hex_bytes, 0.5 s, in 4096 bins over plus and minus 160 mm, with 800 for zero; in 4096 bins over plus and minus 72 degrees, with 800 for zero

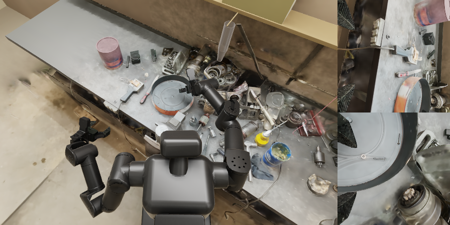R 112 1244 900, -15 81 56, 96 0 26, 82. L -424 1151 575, 30 58 76, 92 2 -38, 95. Camera 1293, -2 87 49, 100 2 0

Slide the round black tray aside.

84281F73C800800800237800800800800800800000
